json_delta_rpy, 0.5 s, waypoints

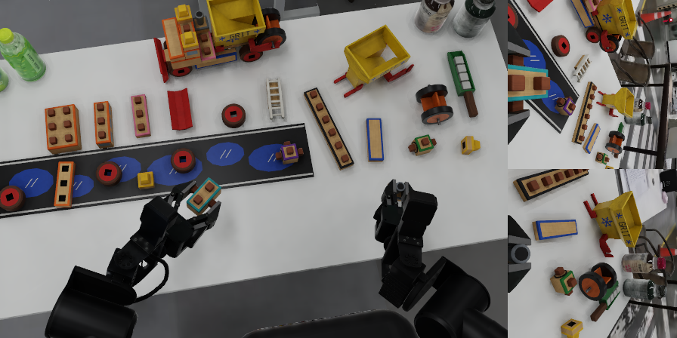R 382 -274 81, 81 -30 -49, -36 -93 -2, 18. L 414 102 128, 61 -67 -42, -75 -67 -3, 54. Camera 140 51 1113, 30 -5 -95, -16 -99 0

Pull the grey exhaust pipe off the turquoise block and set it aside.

{"right": {"position": {"x": -4.7, "y": -47.3, "z": -22.9}, "rotation": {"roll": -0.5, "pitch": 0.0, "yaw": -7.7}, "grip": 0.00}, "left": {"position": {"x": 0.1, "y": 0.3, "z": -0.1}, "grip": 0.12}}
